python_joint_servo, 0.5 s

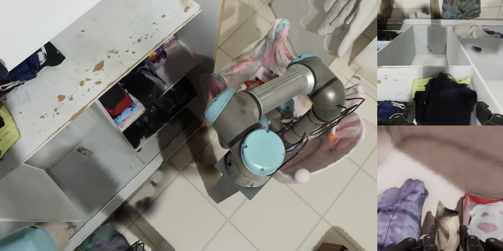R joints -11 23 78 -197 -106 -111, -21 -702 -731, -28 -5 -96, -17 99 0, 35. L joints 73 -126 113 -103 -81 -15, 377 320 298, 45 3 -89, -2 100 2, 88. Camera 13 18 907, 21 -21 -95, -71 -71 0
right.servo_j([-0.188, 0.396, 1.359, -3.433, -1.847, -1.938])
right.gripper.move(0.035)
left.servo_j([1.273, -2.191, 1.970, -1.798, -1.408, -0.270])
left.gripper.move(0.088)

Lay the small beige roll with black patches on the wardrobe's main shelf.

right.servo_j([-0.179, 0.366, 1.399, -3.443, -1.849, -1.929])
right.gripper.move(0.000)
